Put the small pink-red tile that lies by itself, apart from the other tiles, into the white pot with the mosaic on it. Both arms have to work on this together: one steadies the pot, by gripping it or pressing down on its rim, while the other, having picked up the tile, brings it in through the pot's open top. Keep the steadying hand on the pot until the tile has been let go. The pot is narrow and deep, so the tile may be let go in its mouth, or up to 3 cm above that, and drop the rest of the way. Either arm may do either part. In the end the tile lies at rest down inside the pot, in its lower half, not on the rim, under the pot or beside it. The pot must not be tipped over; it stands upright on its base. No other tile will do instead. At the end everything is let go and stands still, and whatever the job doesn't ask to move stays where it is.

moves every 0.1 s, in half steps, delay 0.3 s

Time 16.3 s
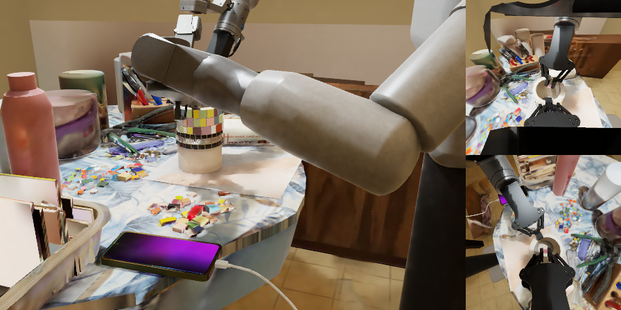C520 R481553477466579448416500555011e572480548 L478556470506541591600501493000e535536357

R494510503500500500504 L502508500
R496506501500500500514 L502506500
R498504498500500500514 L502508500
R500504500500500500510 L502508498
L502508498
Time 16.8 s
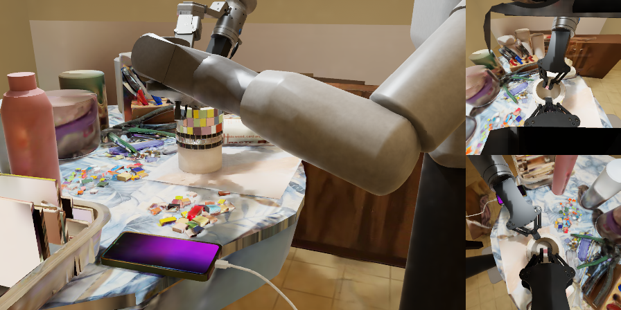C520 R479556478466578448417500555012e571482548 L478556470506541591600501493000e535536357

L502508500
L502506500
L502508500
L502508498
L502508498
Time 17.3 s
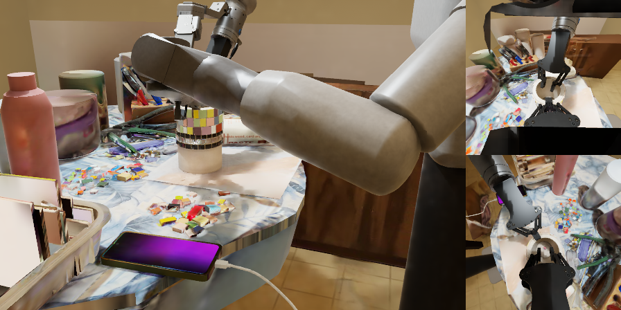C520 R479556477466578448417500555023e571482548 L478556470506541591600501493000e535536357

L502508500
L502506500
L502508500
L502508498
L502508498
L502508500
R503482506 L501490494
R506464511 L502476487
R517442526500500502511 L499454470500500500525
R527432538500500502511 L497436458500500502525
R525442540500500502513 L493446457500500502535
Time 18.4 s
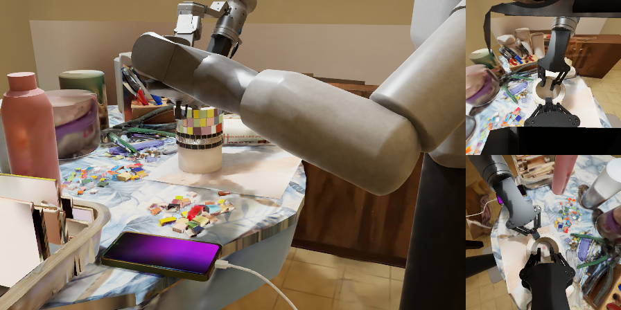C520 R480554479466579448417501556023e573481549 L479555469506543590600500493000e535536356

R520458533500500502507 L496460462502500502520
R511478516 L498482478500500500511
R505490503 L501492492
R504498497 L502496502
L500496502
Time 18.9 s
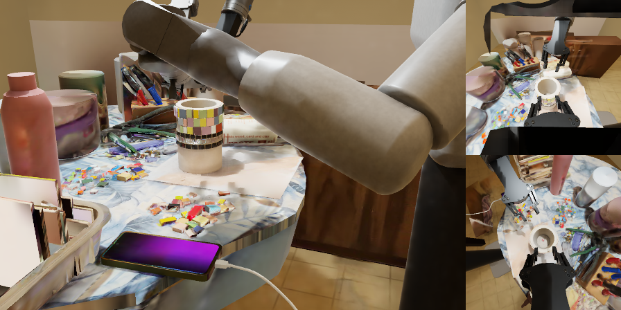C520 R485543487465578449417500556039e580479552 L478545460506542590600500494038e534533351

hold
hold
hold
hold
hold
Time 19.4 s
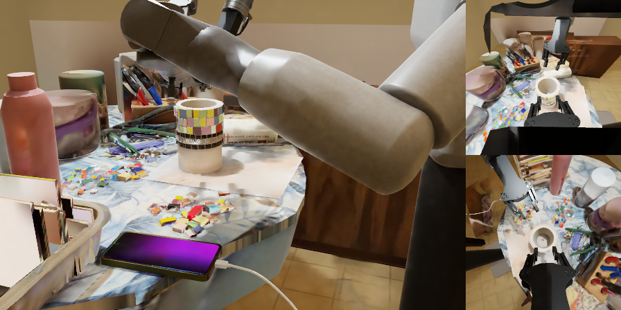C520 R485542487465578449417500556039e581479552 L478545460506542590600500494039e534533350

hold
hold
hold
hold
hold
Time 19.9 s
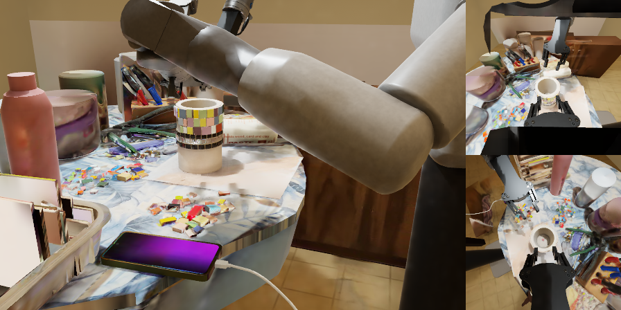C520 R485542487465578449417500556039e581478552 L478544460506542590600500493039e534533350

hold
hold
hold
hold
hold
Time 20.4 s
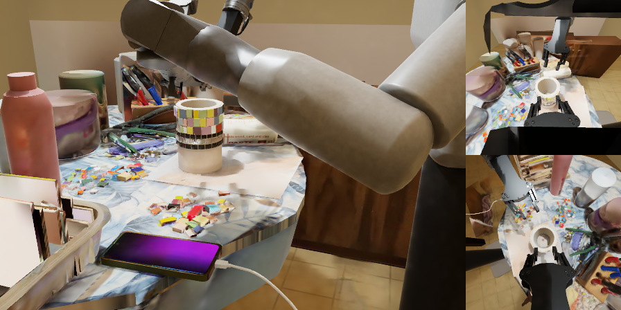C520 R485542487465578449417500556039e581478552 L478544460506542590600500493039e534533350

done
